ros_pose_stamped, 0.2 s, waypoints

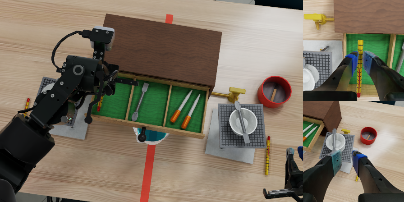R 224 -270 251, 83 23 -51, 26 -97 0, 13. L 348 119 148, 34 0 -94, -2 -100 0, 6. Camera 66 -31 899, 31 5 -95, 16 -99 0
right_pose: {position: {x: 0.2241, y: -0.2700, z: 0.2511}, orientation: {x: -0.861, y: -0.115, z: -0.492, w: 0.066}}
right_gripper: {position: 0.0133}
left_pose: {position: {x: 0.3477, y: 0.1185, z: 0.1477}, orientation: {x: -0.985, y: 0.012, z: -0.174, w: 0.000}}
left_gripper: {position: 0.0064}

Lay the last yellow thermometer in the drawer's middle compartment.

right_pose: {position: {x: 0.2243, y: -0.2700, z: 0.2504}, orientation: {x: -0.862, y: -0.114, z: -0.489, w: 0.067}}
right_gripper: {position: 0.0129}
left_pose: {position: {x: 0.3464, y: 0.0683, z: 0.1625}, orientation: {x: -0.982, y: 0.001, z: -0.174, w: -0.078}}
left_gripper: {position: 0.0000}
